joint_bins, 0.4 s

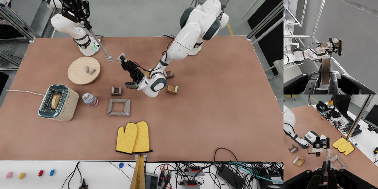R joints 42 -48 -2 -138 1 136 -16, 357 -221 565, 52 48 -71, 78 -60 17, 8. L joints -38 52 -3 -87 -126 62 43, 409 -95 406, -35 -58 74, 38 63 68, 18. Camera 828 28 931, -35 -1 -94, 0 100 -1

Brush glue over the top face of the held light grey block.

107 121 165 121 116 134 159 0 128 128 128 128 128 128 128 1
